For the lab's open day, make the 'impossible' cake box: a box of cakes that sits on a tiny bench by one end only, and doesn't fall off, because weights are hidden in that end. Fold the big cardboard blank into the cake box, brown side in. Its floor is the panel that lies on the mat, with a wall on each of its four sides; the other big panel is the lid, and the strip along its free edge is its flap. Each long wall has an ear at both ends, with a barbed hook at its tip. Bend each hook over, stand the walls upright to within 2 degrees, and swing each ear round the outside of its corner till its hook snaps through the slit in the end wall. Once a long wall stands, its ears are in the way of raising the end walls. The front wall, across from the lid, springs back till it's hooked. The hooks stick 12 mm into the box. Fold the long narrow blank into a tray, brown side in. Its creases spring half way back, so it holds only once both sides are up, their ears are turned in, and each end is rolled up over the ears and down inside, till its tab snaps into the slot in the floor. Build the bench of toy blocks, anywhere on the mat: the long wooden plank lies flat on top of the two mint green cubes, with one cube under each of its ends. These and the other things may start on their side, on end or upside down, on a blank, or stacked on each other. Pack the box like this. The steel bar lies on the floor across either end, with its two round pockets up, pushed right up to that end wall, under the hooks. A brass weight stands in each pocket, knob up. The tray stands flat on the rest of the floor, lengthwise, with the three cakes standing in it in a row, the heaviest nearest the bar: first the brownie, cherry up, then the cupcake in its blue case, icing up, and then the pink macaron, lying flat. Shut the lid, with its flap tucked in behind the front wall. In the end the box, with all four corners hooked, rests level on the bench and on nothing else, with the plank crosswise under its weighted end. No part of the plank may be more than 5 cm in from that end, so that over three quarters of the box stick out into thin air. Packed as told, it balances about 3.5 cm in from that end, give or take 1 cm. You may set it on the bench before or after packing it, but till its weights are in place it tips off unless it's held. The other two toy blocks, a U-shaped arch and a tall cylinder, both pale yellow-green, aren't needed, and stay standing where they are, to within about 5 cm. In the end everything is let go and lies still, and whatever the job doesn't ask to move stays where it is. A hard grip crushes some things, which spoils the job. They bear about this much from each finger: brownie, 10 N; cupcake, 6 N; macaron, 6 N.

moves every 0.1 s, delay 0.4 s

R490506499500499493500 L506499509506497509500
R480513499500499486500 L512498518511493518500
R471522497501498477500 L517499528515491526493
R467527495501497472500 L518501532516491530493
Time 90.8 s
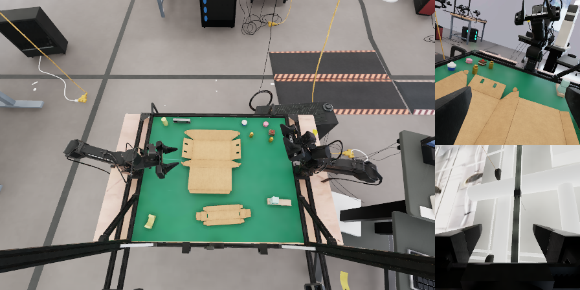C565 R563671349430435532490465407080 L450709336598501521521474406080

R469532492501496469500 L517503537515492532491
R475534490502496470500 L516505537513493533495
R482537489503495470500 L514509541510494534493
R488539488503494470500 L512511541508495535495
R497539486503493470500 L507515545505496535492
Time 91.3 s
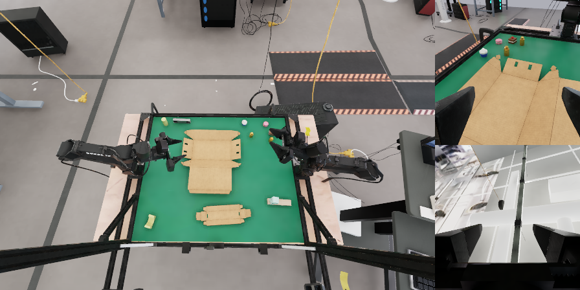C565 R549682347410467528481471406080 L457710350585536538537510408072

R503539485503492469500 L504517545502497535495
R511537484503491470500 L498521548498498534493
R517536483503490470500 L495523547495499534495
R524534484504490470500 L488526547491500533492
R530531485504490470500 L484528546489501533494
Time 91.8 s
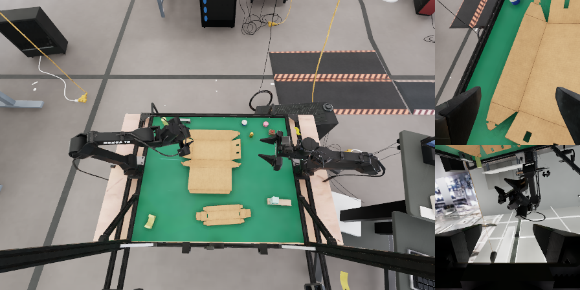C565 R545702341403518517480487403080 L462716372547572550528541413061

R529525487503491475500 L477532545485501531492
R526518490501493481500 L473532542483502529495
R514508495501496490500 L467533538480501526493
R504502498500498497500 L463533534478501525495
L468527525480501519494
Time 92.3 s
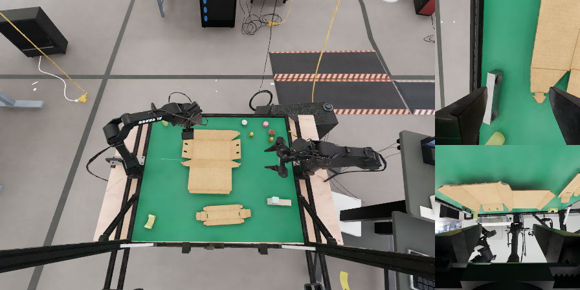C565 R555717333420560506492499400080 L457728393503592538506538408051

L475521518484501514500
L488511508492501507500
L496503502497500502500
hold
hold
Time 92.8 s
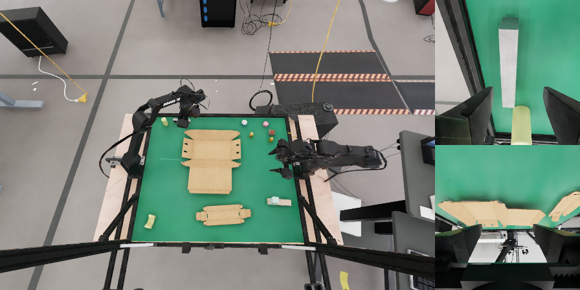C565 R560720332428569502497500400080 L440744409465594506495504400042

hold
hold
hold
L500510501
L500519502501500500500
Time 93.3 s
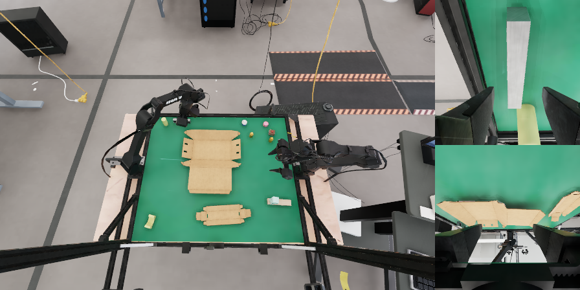C565 R560720331428569502497500400080 L439745411462592502495500400041

L500525501
L501525500
L500514500500500501467
L500505500500500501467
L500499501500500500479
L500500501500500500493
L500500500500500500492
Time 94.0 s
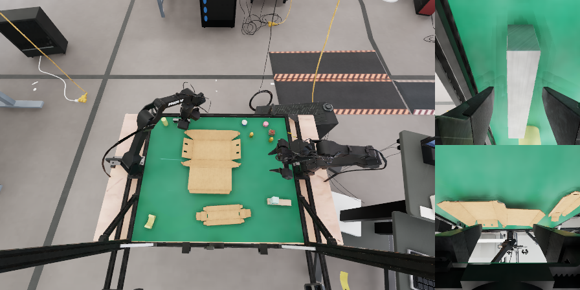C565 R560720331428569502497500400080 L439755411462592502495500400035

L500500500500500500492
hold
hold
hold
hold
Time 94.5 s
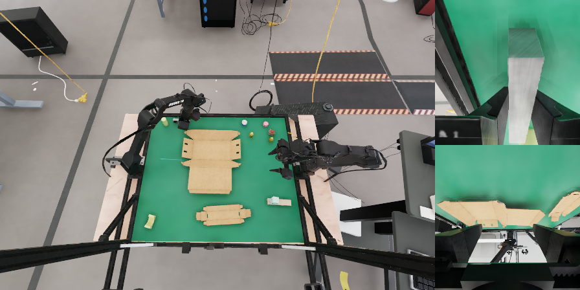C565 R560720331428569502497500400080 L439755411461592502495500400016

L499488500
L499476500
L508466494503498494490
L517462487505496488490
L530471477507492479490
L538480471509489473490
L543485468511487470490
L544484468511487469490
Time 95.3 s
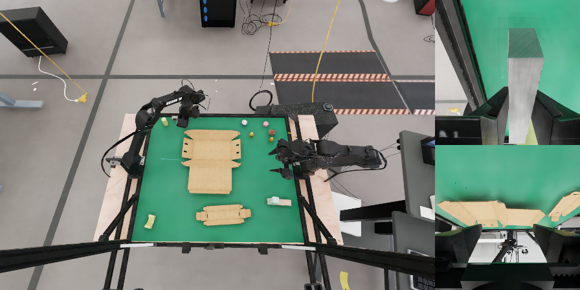C565 R560720331428569502497500400080 L440746410465594504496503400016

L544486469511488470490
L544488468510488470490
L544490469511487469490
L543492469511487469490
L543494470511487469490
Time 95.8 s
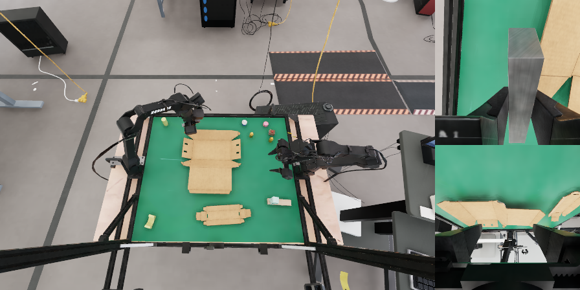C565 R560720331428569502497500400080 L460736395509598518521516403016

L543496470511488470490
L542498469511488470490
L542499469510487469490
L536501473509488471490
L530504477508489474490
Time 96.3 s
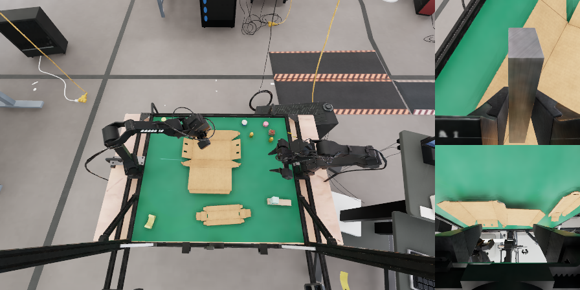C565 R560720331428569502497500400080 L482733379549576543550516415016

L518508487505494486490
L509511494502497495490
L504514499
L503515499
L502515500
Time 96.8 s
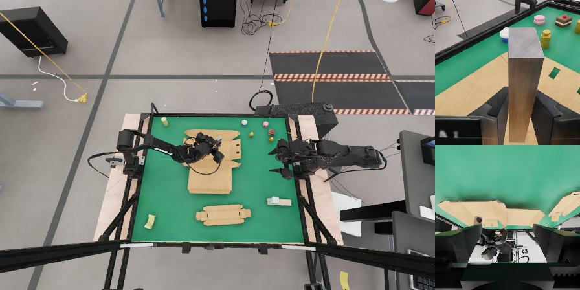C565 R560720331428569502497500400080 L500735365566538565570502428016

L501517501
L501509501
L501502500
L500501500500500500514
L500501500500500500511
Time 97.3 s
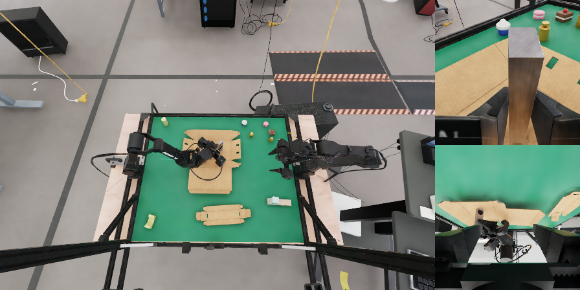C565 R560720331428569502497500400080 L501743365565538565570502429016

L500502500500500500509
hold
hold
hold
hold
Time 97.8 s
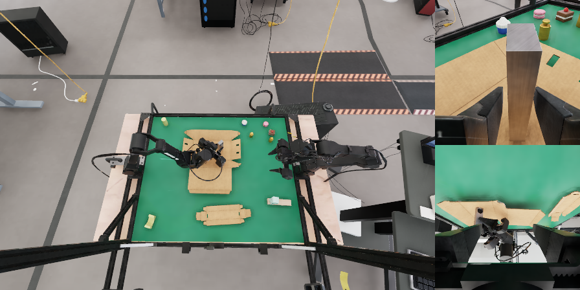C565 R560720331428569502497500400080 L501744365566537566570501429026

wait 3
R500489500 L492496493500500500513
R500479500 L485492485500500500513
R484480510501507506500 L478490481500501500524
R468489520502513511500 L474489481500501500518
R455498529502519516491 L463489485501512499520
